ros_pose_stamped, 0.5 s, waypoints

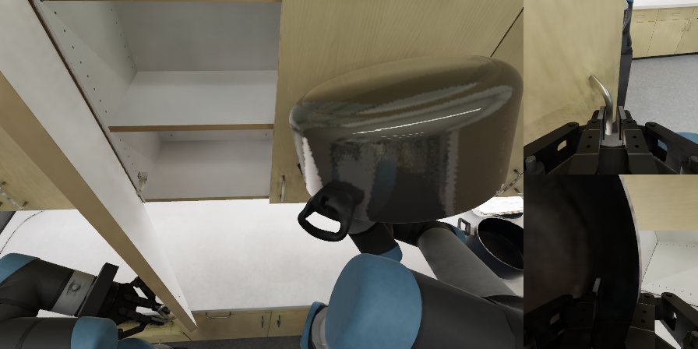R 324 -96 725, 52 57 64, 41 48 -77, 17. L 92 231 438, -10 -78 -62, -99 12 1, 14. Camera -61 19 1074, 67 -3 -75, -2 -100 2
right_pose: {position: {x: 0.3238, y: -0.0962, z: 0.7247}, orientation: {x: -0.396, y: 0.159, z: -0.318, w: 0.847}}
right_gripper: {position: 0.0170}
left_pose: {position: {x: 0.0925, y: 0.2306, z: 0.4382}, orientation: {x: 0.598, y: -0.671, z: 0.289, w: 0.329}}
left_gripper: {position: 0.0136}

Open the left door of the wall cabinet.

right_pose: {position: {x: 0.3236, y: -0.0961, z: 0.7249}, orientation: {x: -0.396, y: 0.158, z: -0.318, w: 0.847}}
right_gripper: {position: 0.0000}
left_pose: {position: {x: 0.0871, y: 0.2434, z: 0.4397}, orientation: {x: 0.601, y: -0.682, z: 0.275, w: 0.314}}
left_gripper: {position: 0.0135}
